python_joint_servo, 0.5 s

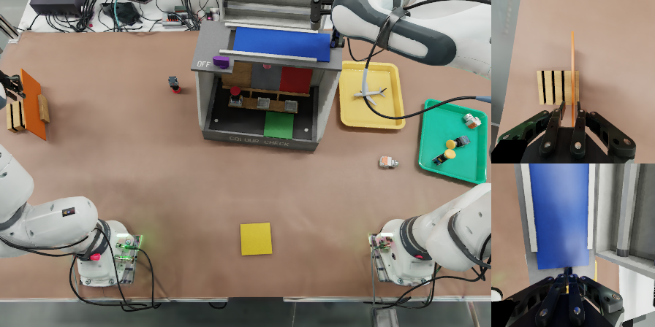R joints 40 4 -12 -101 -7 111 -53, 555 -253 374, 14 -8 -99, 98 -10 15, 1. L joints 16 29 22 -101 -15 128 25, 530 914 143, 1 1 -100, 33 -94 0, 26. Camera -88 16 1042, 35 1 -94, 0 -100 -1
right.servo_j([0.700, 0.073, -0.204, -1.757, -0.120, 1.933, -0.917])
right.gripper.move(0.001)
left.servo_j([0.285, 0.500, 0.376, -1.754, -0.267, 2.239, 0.437])
left.gripper.move(0.026)

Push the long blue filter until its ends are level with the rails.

right.servo_j([0.717, 0.131, -0.187, -1.682, -0.101, 1.898, -0.862])
